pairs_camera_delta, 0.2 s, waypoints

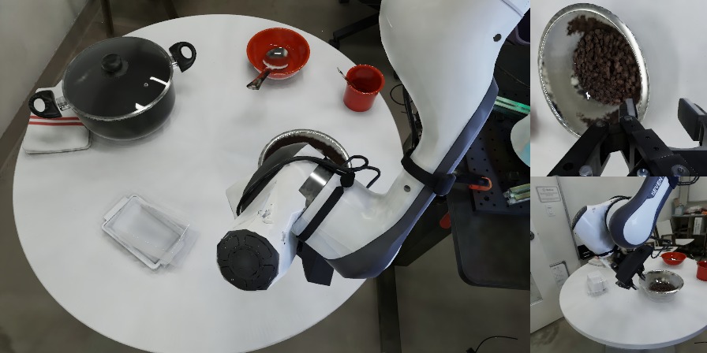R 44 69 753, 20 -6 98, -26 96 11, 45. Camera 814, 1 -46 -89

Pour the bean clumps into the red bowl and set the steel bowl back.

position x=-5 y=+3 z=+2 rotation rx=+1.1 ry=-0.9 rz=+0.6
